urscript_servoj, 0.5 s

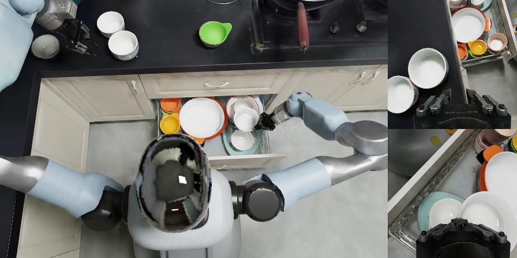R joints -132 -20 62 90 6 33 -35, 354 -348 438, -4 42 -91, 80 56 22, 3. L joints 84 52 -59 -75 -57 1 82, 513 285 895, 13 -23 -96, -97 17 -17, 29. Camera -28 -30 1645, 31 -2 -95, -4 -100 0
servoj([-2.3083, -0.3539, 1.0810, 1.5789, 0.1072, 0.5676, -0.6194]) # right
rq_move(249) # right
servoj([1.4599, 0.9015, -1.0278, -1.3160, -0.9914, 0.0243, 1.4323]) # left
rq_move(184) # left

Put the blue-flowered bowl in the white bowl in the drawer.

servoj([-2.3656, -0.3334, 1.0638, 1.5956, 0.0329, 0.5514, -0.5343]) # right
rq_move(255) # right
rq_move(182) # left
